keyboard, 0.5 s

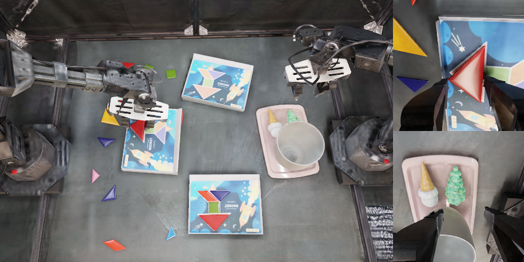R 294 774 414, 2 100 -2, 99 -2 12, 45. L -167 877 363, -20 98 0, 98 20 -3, 40. Camera 918, 0 93 37, 100 0 0

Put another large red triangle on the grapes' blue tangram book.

L> s1 z15
